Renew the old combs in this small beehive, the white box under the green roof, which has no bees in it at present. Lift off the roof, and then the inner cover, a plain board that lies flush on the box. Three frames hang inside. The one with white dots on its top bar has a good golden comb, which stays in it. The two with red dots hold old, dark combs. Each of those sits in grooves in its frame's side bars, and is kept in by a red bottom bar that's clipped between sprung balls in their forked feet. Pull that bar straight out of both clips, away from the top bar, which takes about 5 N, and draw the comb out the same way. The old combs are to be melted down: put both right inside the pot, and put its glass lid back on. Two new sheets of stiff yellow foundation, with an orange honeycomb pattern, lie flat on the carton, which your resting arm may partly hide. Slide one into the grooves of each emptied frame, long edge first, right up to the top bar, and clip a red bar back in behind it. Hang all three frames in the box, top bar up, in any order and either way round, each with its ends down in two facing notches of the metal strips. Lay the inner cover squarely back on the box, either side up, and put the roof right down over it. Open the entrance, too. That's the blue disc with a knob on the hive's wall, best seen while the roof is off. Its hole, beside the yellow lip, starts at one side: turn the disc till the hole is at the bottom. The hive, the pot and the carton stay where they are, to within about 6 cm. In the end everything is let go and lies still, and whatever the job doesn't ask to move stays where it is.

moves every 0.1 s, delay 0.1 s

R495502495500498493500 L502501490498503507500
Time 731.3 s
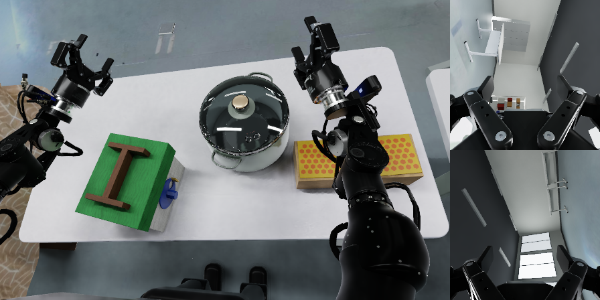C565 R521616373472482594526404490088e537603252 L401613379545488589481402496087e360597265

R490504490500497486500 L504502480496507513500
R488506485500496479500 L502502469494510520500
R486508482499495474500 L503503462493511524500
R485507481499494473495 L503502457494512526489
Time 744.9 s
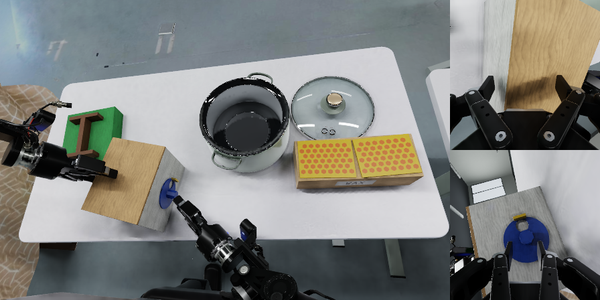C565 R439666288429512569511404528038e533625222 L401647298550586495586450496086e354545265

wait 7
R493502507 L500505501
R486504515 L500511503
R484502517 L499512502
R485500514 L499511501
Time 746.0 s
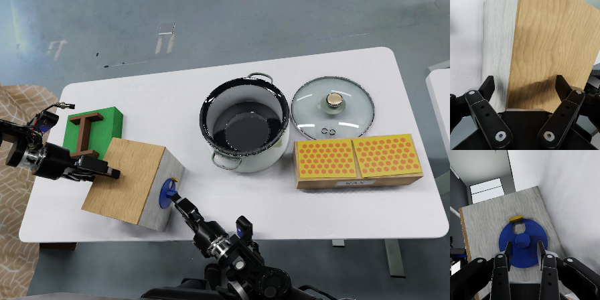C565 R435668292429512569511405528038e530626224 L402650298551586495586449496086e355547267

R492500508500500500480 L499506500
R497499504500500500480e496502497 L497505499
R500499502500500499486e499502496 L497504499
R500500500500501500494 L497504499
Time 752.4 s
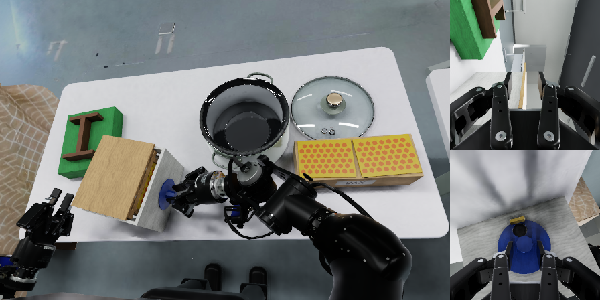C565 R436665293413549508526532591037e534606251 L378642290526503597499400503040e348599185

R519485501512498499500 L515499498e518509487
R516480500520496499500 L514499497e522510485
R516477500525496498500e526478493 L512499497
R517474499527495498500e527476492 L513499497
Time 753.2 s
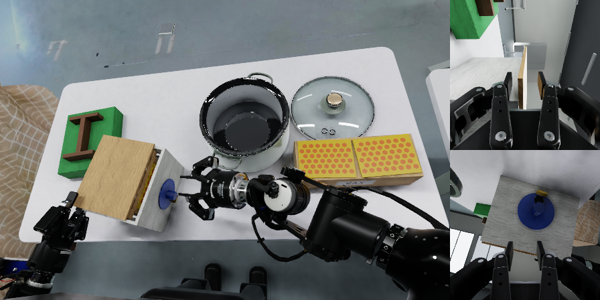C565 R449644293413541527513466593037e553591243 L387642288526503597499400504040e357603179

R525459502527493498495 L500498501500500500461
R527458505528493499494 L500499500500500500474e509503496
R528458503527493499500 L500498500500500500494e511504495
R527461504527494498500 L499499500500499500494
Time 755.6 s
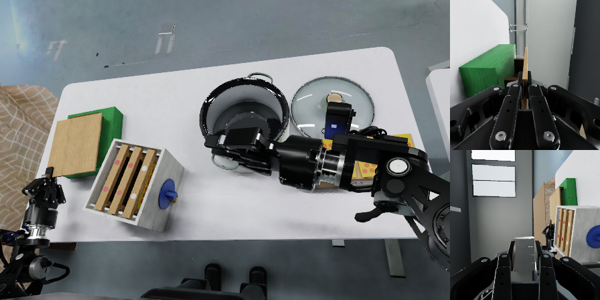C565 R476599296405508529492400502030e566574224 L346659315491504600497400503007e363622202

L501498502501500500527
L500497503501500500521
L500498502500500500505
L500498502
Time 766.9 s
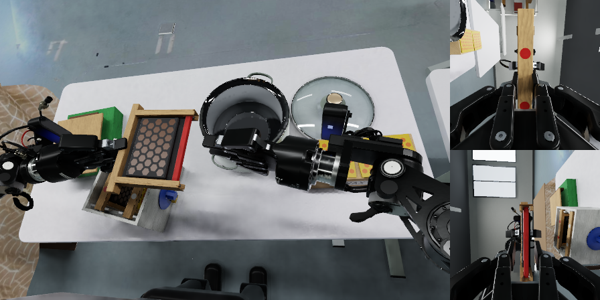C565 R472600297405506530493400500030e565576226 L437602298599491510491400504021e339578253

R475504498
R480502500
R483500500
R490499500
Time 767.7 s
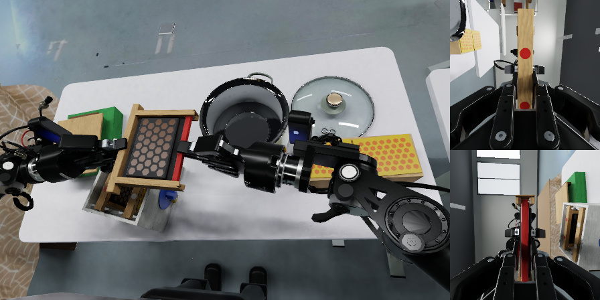C565 R462602296404504528496400500009e563581231 L437602298599491510491400504021e339578253

R500500501500500500491
R500500501500500500491
R500500500500500500491
R504499499
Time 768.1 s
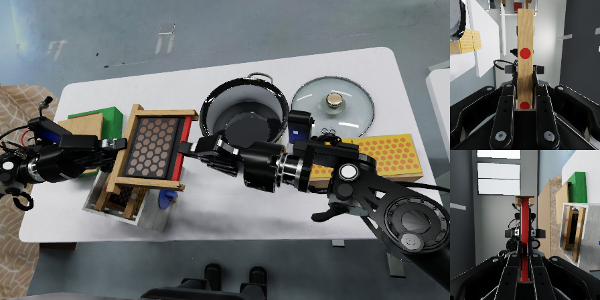C565 R462602297404504528496400500009e563581231 L437602297599491510491400504021e339578253

R508499499
R514499499
R518499499
R518499499
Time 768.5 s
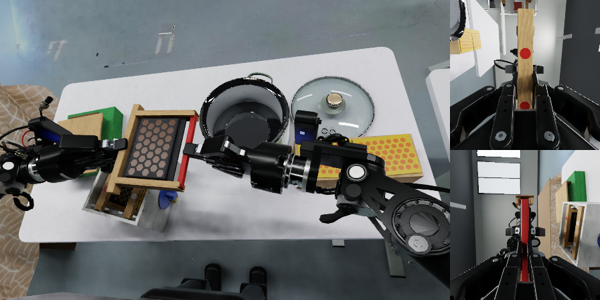C565 R467601296404504528496400500009e564579229 L437602297599491510491400504021e339578253

R516499500
R510499500
R504499501
hold
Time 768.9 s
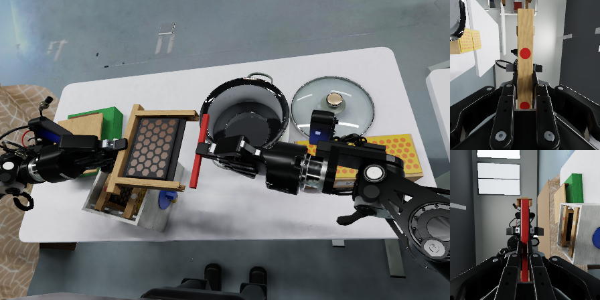C565 R471601295404504528496400500009e565577226 L437602297599491510491400504021e339578253

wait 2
R506514496500502493491
R512530492499503485491
R518546487497502478491
R522554486496502474491
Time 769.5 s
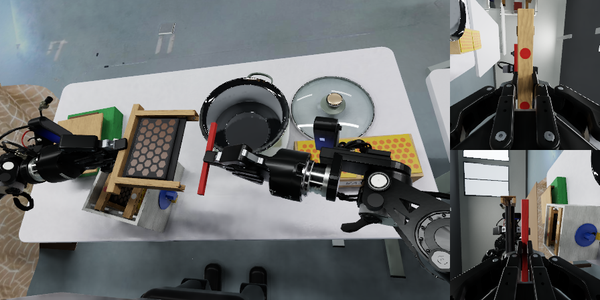C565 R475613292407523530477403503009e566575224 L437602297599491510491400504021e339578253

R523556486496500472491
R522554486496498473491
R521552488496498473491
R520552489495498473491
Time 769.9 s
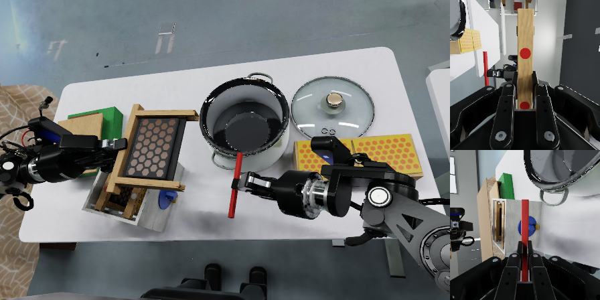C565 R485637286424560526440420509009e567572223 L437602297599491510491400504021e339578253

R516548491496498474491
R514546494496499474491
R511543496496498473491
R509540499497497473491
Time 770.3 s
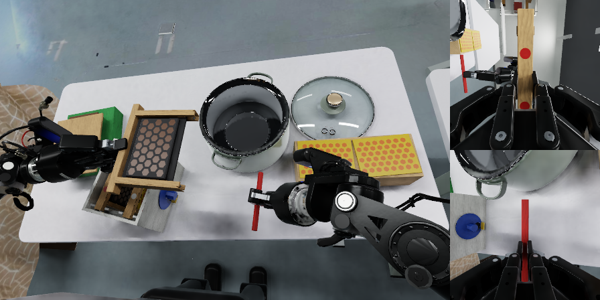C565 R494658283455587520414452514009e564574231 L437602297599491510491400504021e339578253

R503528501499496481491
R500519502499497487491e480487536
R502514506500498488491e477477538
R501510511502497488491
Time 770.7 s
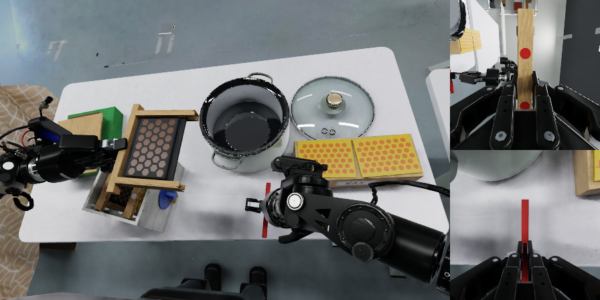C565 R498669282477596515404475513009e556574245 L437602297599491510491400504021e339578253

R501512511502496486491
R503517507501496484491e454480542
R500518508502496488491
R496519508502496493491
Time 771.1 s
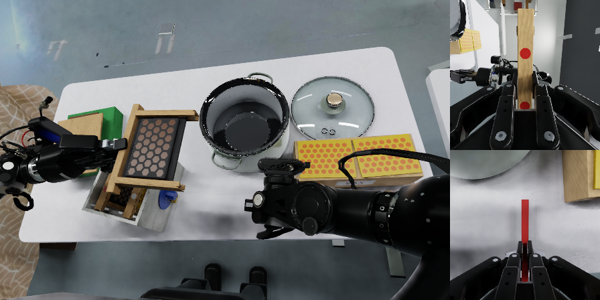C565 R499676285495599515401493509009e544569258 L437602297599491510491400504021e339578253

R498519502500498497491
R500517498e482501511
R500509499e486495508
R498500504
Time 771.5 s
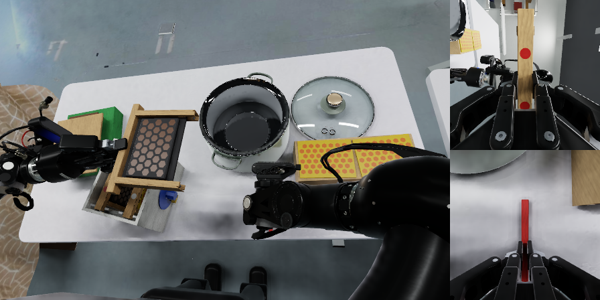C565 R500683285497599515400496508009e538570263 L437602297599491510491400504021e339578253

R499499502501500500517
R500500501500501500517
R500500500500500500514
hold
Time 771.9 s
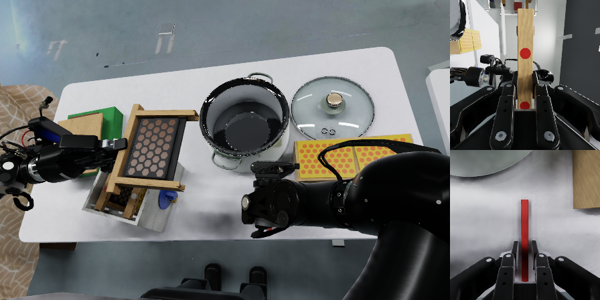C565 R500683285498599515400496508024e537569263 L437602297599491510491400504021e339578253

hold
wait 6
R498485500500500502500
R497471501501501504500
R494461505503502513500
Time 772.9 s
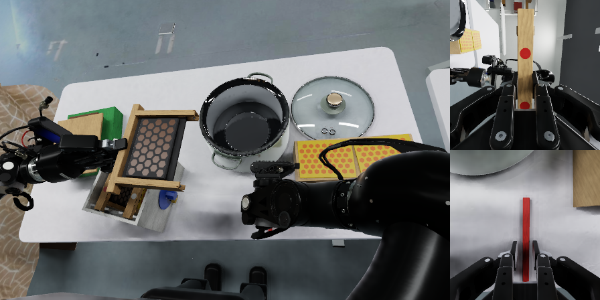C565 R498677285495599515401493508024e540565261 L437602297599491510491400504021e339578253

R491459506503502520500e529466473
R492456508504503525500e534470464
R490452510505502527500
R492453509504503528506
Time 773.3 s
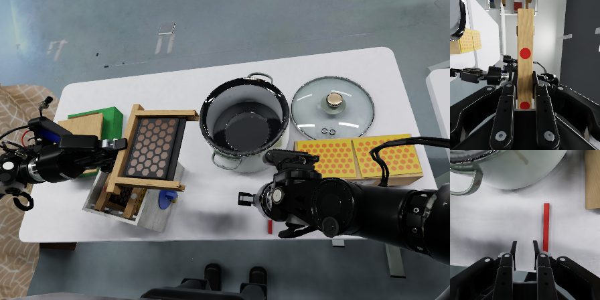C565 R492660286461590519409460507024e550556249 L437602297599491510491400504021e339578253

R492455508504503528506
R493455509504503528507
R493455507504503527500
R491452508504503527505
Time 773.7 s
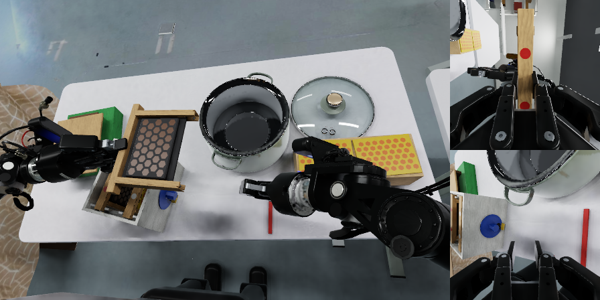C565 R486641289429566525433426504032e560555236 L437602297599491510491400504021e339578253

R489449508504503528500
R491458508503503522500
R493469506501502515500
R491471505501501513500
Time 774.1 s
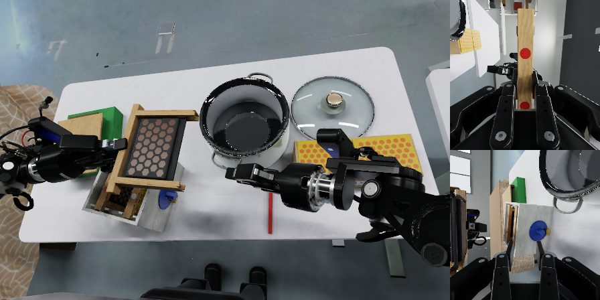C565 R481623291412538529460408502035e563557231 L437602297599491510491400504021e339578253

R491470505502501514500e504508495
R487465506501501517500e504512497
R486463507499502520500
R484470506499502517500
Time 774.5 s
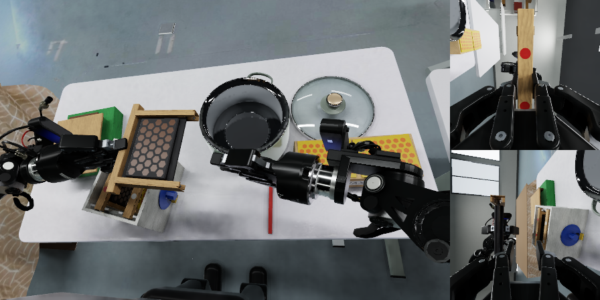C565 R475607294406515532484401500035e563559231 L437602297599491510491400504021e339578253

R483478504500501513500
R474489504500500507500
R465499504e495518516
R465503502e495520515
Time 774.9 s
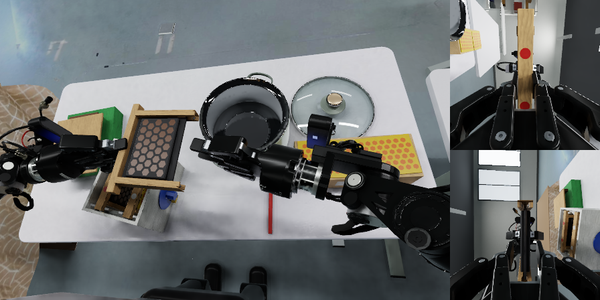C565 R465600297406504533495400498035e562563236 L437602297599491510491400504021e339578253

R473507501
R479505501
R482501500
R490500500
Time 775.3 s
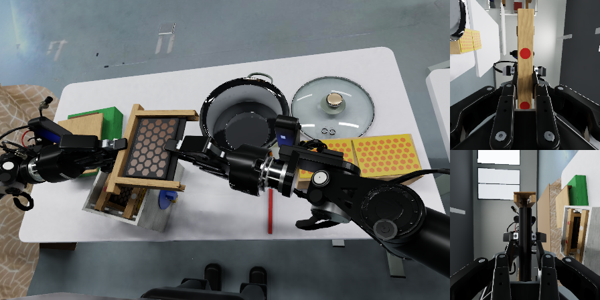C565 R456603297406504533495400500035e560567240 L437602297599491510491400504021e339578253

R496499500
R499499501500500500464e501505499
R500500501500500500464e501505499
R501502500499500500476
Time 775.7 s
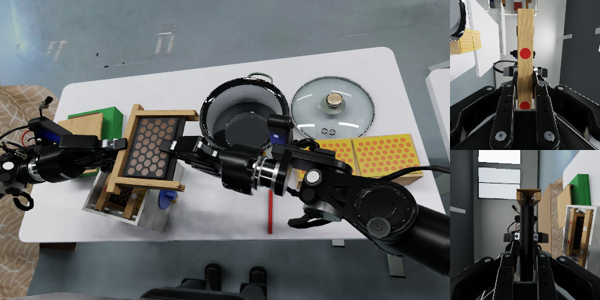C565 R455602297405504532495400500019e559568241 L437602297599491510490401504021e339578253

R501501501500500501482
R500500500500500501482
R500501500500500500482
R509500499
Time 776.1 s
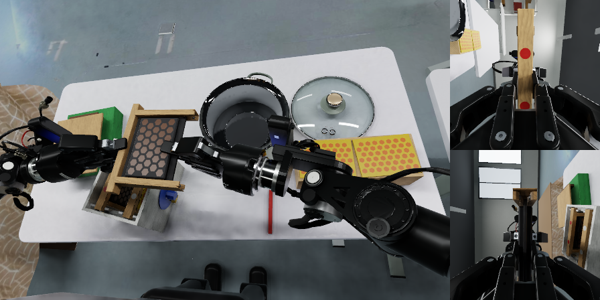C565 R455602297405503532496400499019e560569240 L437602297599491510491401504021e339578253

R518499498
R531498498
R539498497
R544498498
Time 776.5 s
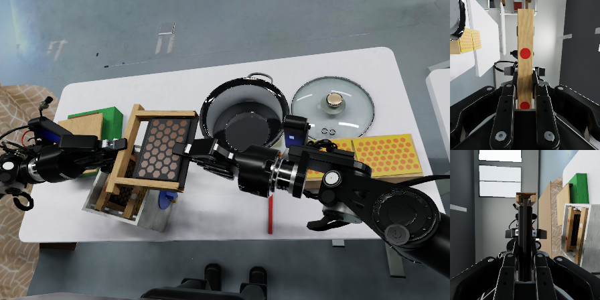C565 R465601295405503530496400499018e562567235 L437602297599491510491401504021e339578253

R545498498e512498469
R543498498e510500471
R543501498498503500490
R533501499
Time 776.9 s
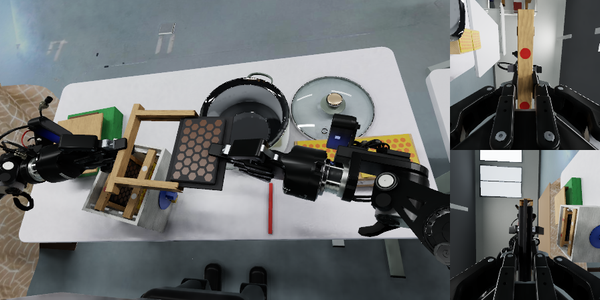C565 R481600293405503531497400500018e566565225 L437602297599491510491400504021e339578253

R525500500
R513500500
R506500501e501504495
Re501504497
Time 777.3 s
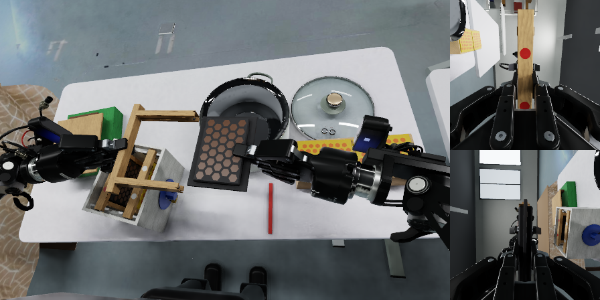C565 R486599293405503532496400499018e567564222 L437602297599491510491400504021e339578253

R502503500
R501502500
hold
hold
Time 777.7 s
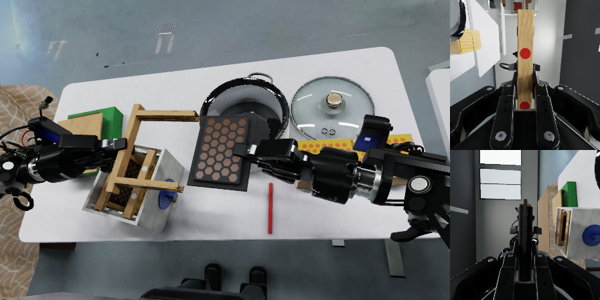C565 R487599293405503532496400500018e567565222 L437602297599491510491401504021e339578253

R508511511498502493490
R514521522496504487490
R514527535495506482490
R510532543493507479490
R500531550494508477490
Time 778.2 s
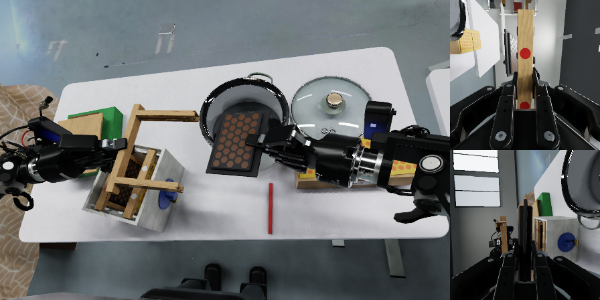C565 R493613305413530538472405511018e565564227 L437602297599491510491401504021e339578253

R490528553496508477490
R484527551497508478490
R483530550496509478490
R481534545494506478490
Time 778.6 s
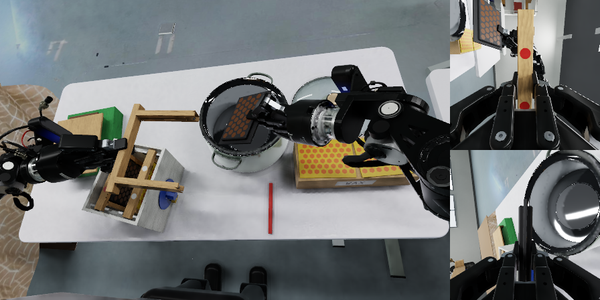C565 R492627327435560547445421525018e557565243 L437602297599491510491401504021e339578253

R478536541493503478490
R477537530495500485490
R477536520497499492490
R484540512498499496490
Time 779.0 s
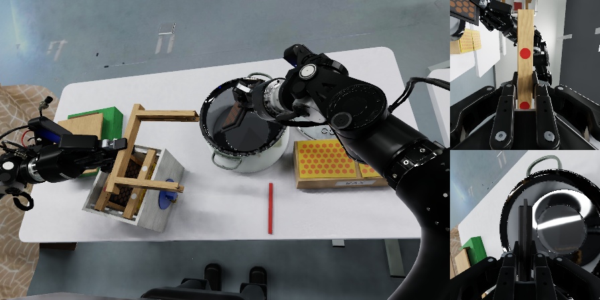C565 R486641340452576543429437532018e543569259 L437602297599491510491401504021e339578253

R486541508
R489537505
R491533503
R494525501
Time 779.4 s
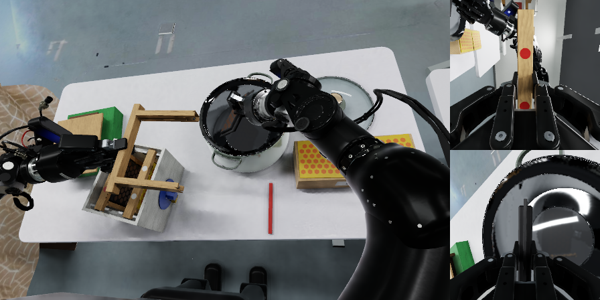C565 R482655344453577543428438532018e535576264 L437602297599491510491401504021e339578253

R497520499
R499510499499500500516
R499504499499500500516
R499501500500500500514
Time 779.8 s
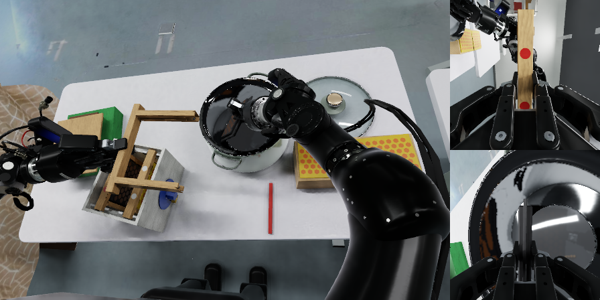C565 R481660343453577542428438533030e533580265 L437602297599491510491401504021e339578253

hold
hold
hold
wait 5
R505492495
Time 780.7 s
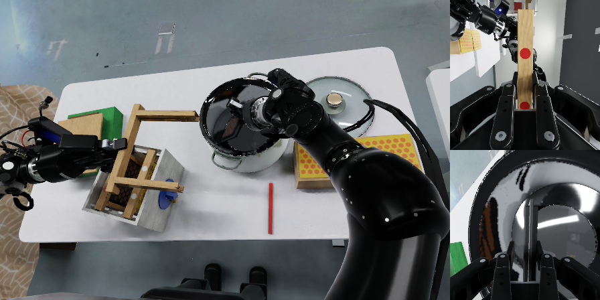C565 R481660343453577542428438533033e534579264 L437602297599491510491400504021e339578253

R509484491
R515474491
R516468491
R516458491
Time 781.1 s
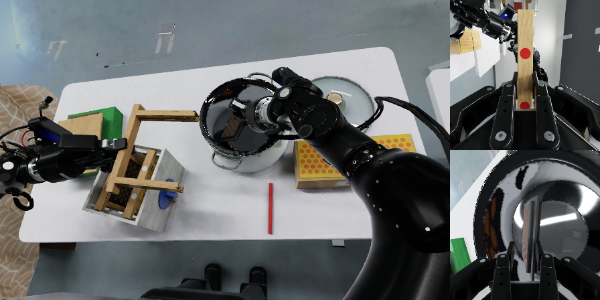C565 R485653338452578541428439532033e540573261 L437602297599491510491400504021e339578253

R516451490
R515454493
R513463494
R515481489499505501500
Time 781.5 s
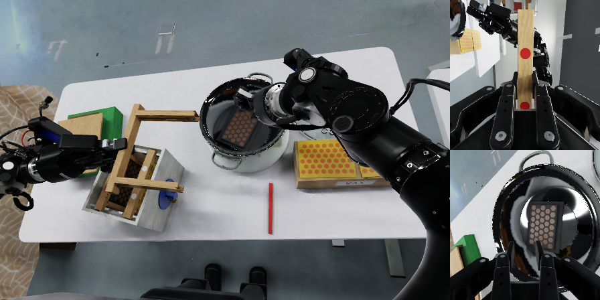C565 R490637334453578542428439533033e548565255 L437602297599491510491400504021e339578253

R518494485498508502500
R530510472498516504514e525491471
R539520461498523505514e531493461
R543523451499527505525
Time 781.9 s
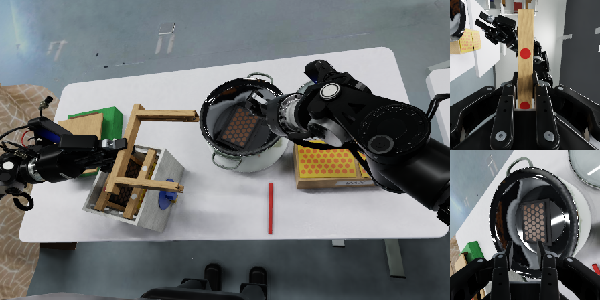C565 R500639324459576550440436548045e556562245 L437602297599491510491400504021e339578253

R541523448500528506518
R543530447499528507518
R545532452499528507510
R546538465500527506505
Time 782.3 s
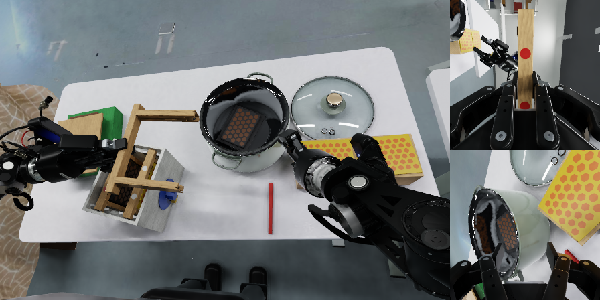C565 R515648306475571565470430565068e564564230 L437602297599491510491400504021e339578253

R545542477501526505500
R537542490502521504500
R528539498503517503500
R518529503503512502500
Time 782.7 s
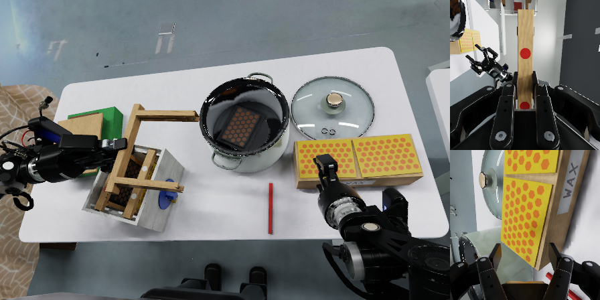C565 R532662303493566575496425566069e566572226 L437602297599491510491400504021e339578253

R511523502502508501500
R505512502502504501500
R500506500
hold
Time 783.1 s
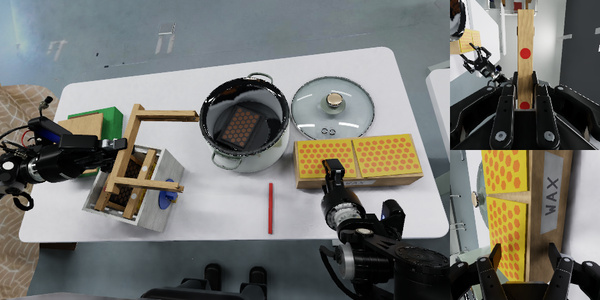C565 R534668304498564577501423564069e565578228 L437602297599491510491400504021e339578253

hold
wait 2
R500505499
R501510498
R501511498
